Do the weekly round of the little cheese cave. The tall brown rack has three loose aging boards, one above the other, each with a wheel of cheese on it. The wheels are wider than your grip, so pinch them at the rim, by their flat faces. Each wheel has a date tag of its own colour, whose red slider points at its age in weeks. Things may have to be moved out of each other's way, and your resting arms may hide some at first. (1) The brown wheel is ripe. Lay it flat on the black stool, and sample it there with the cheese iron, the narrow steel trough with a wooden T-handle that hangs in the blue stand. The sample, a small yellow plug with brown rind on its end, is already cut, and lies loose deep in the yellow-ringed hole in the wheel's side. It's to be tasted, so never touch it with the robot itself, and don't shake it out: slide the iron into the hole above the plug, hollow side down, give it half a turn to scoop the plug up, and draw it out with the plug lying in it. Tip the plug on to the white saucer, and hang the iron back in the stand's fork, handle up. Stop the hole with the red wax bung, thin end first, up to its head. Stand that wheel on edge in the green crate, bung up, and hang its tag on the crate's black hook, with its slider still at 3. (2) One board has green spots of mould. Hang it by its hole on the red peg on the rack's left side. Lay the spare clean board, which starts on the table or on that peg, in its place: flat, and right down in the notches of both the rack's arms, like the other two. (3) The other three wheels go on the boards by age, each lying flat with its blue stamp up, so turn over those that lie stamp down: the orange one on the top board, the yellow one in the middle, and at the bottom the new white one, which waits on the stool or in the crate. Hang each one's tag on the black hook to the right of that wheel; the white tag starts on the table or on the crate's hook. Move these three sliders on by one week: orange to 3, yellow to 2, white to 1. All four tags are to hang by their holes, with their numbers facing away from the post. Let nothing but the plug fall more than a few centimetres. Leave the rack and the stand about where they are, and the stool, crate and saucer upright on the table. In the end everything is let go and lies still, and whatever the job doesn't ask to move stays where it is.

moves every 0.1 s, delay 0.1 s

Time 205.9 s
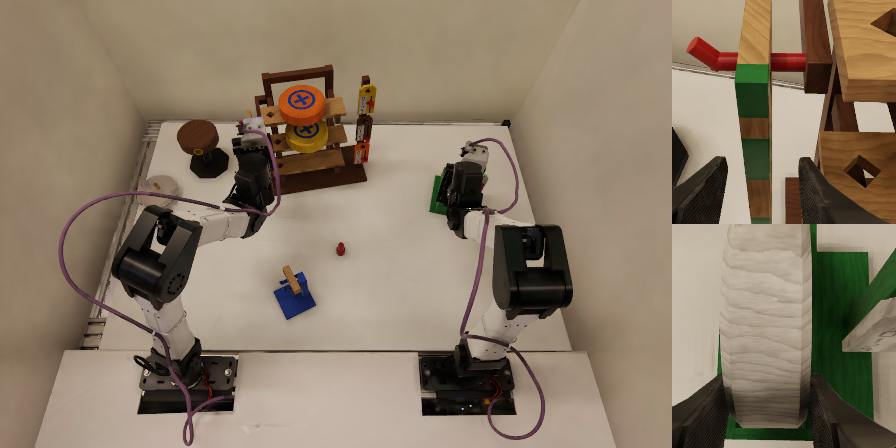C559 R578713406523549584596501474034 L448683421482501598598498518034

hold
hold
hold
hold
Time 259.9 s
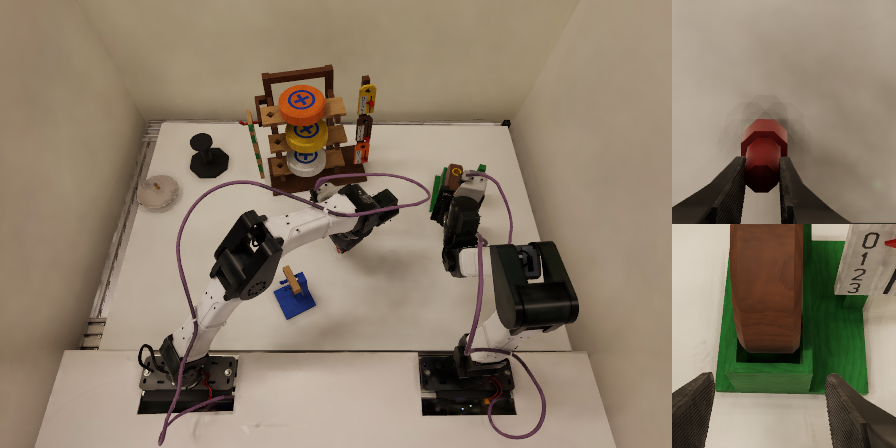C559 R575712395524530592597501475050 L499725370471587541576495564015

R482482479504491514495 L503472498497502488490
R475475471505488519500 L507458498495503480490
R470472467505486523500 L510449498492503473490
R468476465504485525500 L511446499490503470490
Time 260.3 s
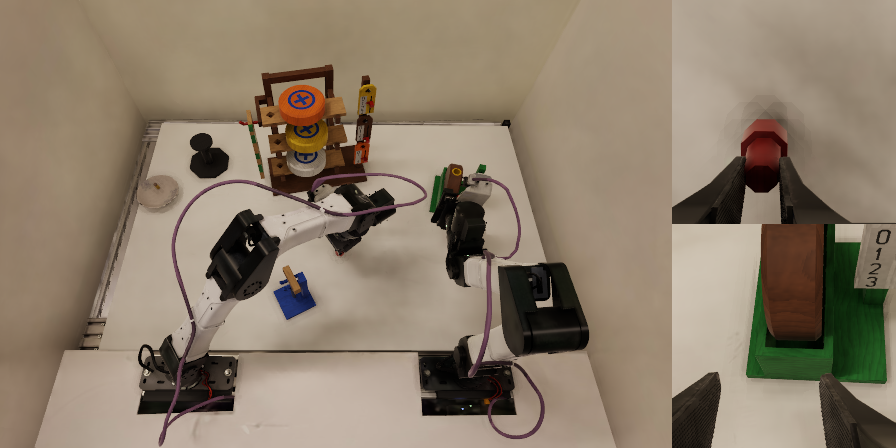C559 R571705390515526595597512481045 L498724369475590536576495564015

R467484463501484525500 L514449498488505469490
R467488461499483526500 L515456493487506470490
R466488461499483526500 L516460490486507470490
R466488461499483526500 L516458489486507470490
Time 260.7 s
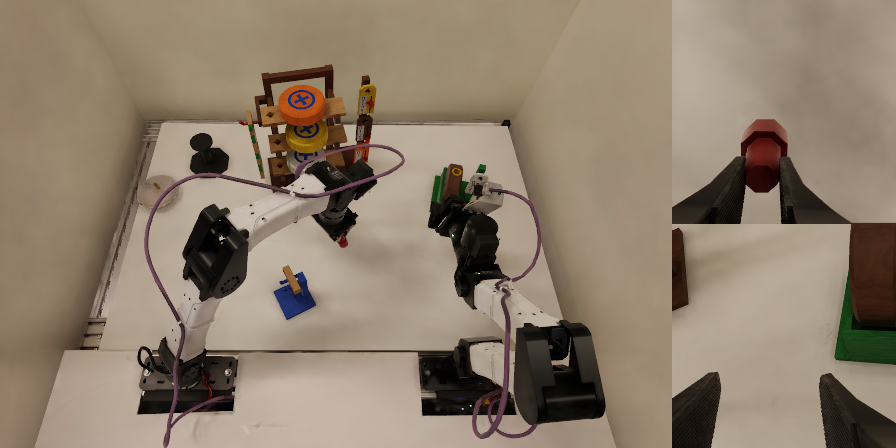C559 R562695381497518598594534497045 L499713369497597525574485566015

R466489461499483526500 L517453490487508468490
R466490461498483525500 L517450491488507468490
R466489461498483525500 L517448490489507467490
R467488462498482525500 L517447490489507467490
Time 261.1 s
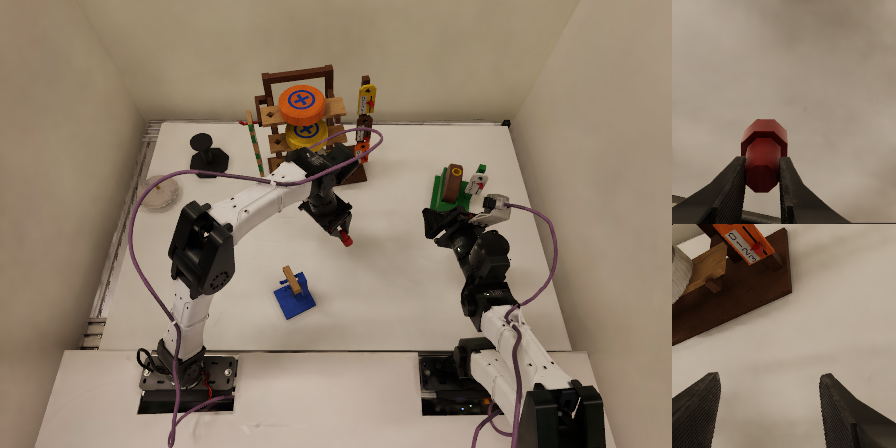C559 R553685370479507598582556513045 L501706366521598508570480568015

R465488462498482525500 L517446489489508466490
R465489462498482525500 L517445489489508466490
R465487462498482524500 L516444489489508465490
R467487463498482524500 L516441489489507465490
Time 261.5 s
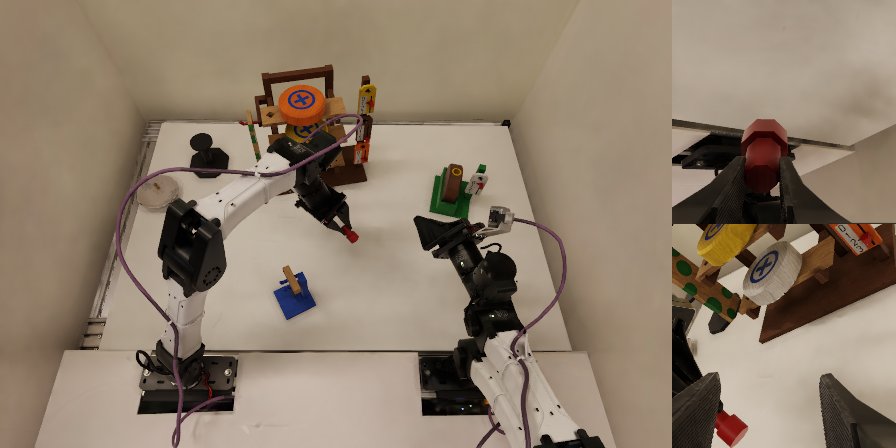C559 R544676359464493593563571531045 L503699364542590493566475570015

R470486465498483524500 L515439489490507464490
R471486465498484524500 L514437489490507464490
R472485467498485523500 L513436488491507464490
R476483470499487523500 L512436488491507464490
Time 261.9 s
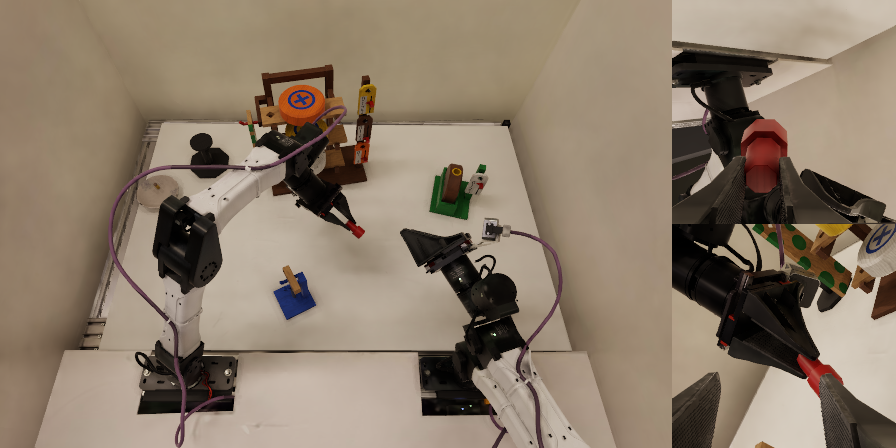C559 R533669347449479584539581544045 L506691363561576480561471574015

R481487484497492517500 L511438488492506465490
R487489496496497512500 L509440489493506467490
R491490505496500508500 L507444490494505470490
R495491507497501505500 L505448493497504475490
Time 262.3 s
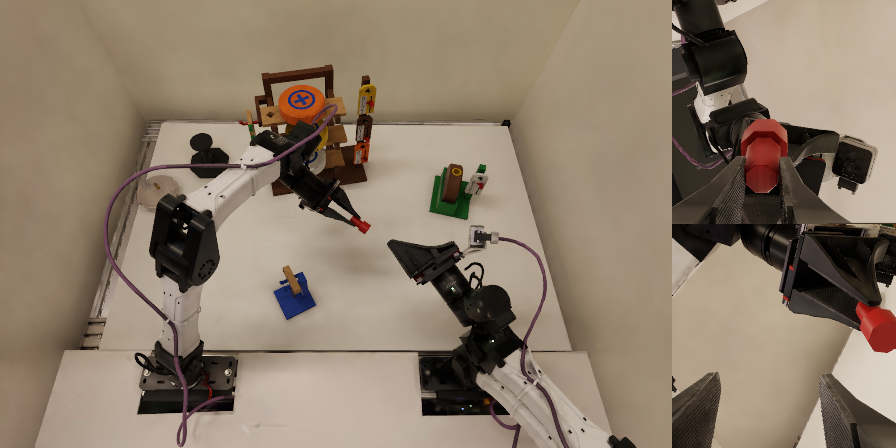C559 R526668343444477580525587542045 L509684360575559470556467576015

R497487507499501504500 L503453494498503478490
R498481505501501504500 L501455495499503480490
R497479505501501503500 L500457495499502481490
R496482506 L499457495499502482490
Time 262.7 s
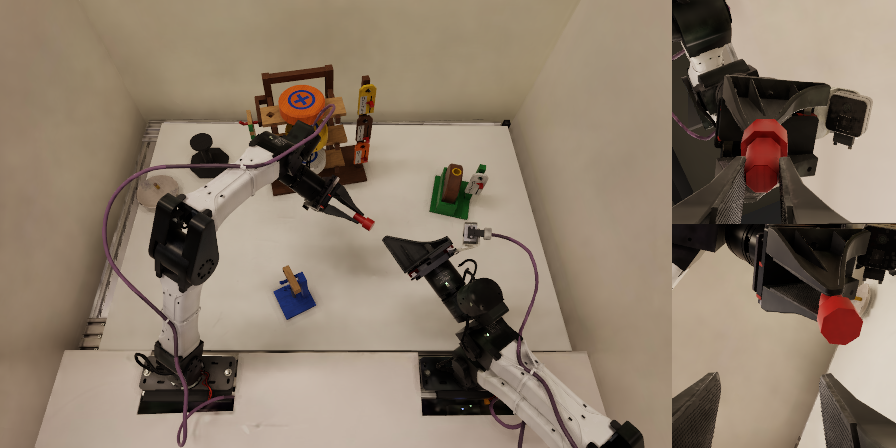C559 R525668346445481582526589538045 L511680360579551467554466577015

R495484507500500501500 L499458495499502482490
R497487506 L499459495500502483490
R498486503 L498461495501502485490
R500487500502500503500 L497463496502502487490
